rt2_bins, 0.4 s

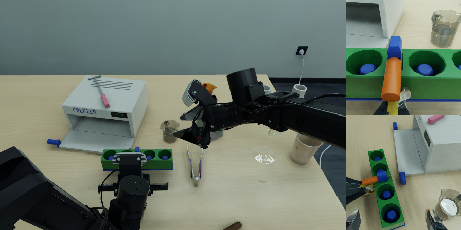R 416 4 185, 25 84 -48, 96 -28 0, 64. L 373 127 57, 95 2 -32, 2 -100 -2, 8. Camera -34 30 605, 76 0 -65, -1 -100 0

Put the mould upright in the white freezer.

0 128 128 128 128 128 128 65 159 174 162 130 128 110 255
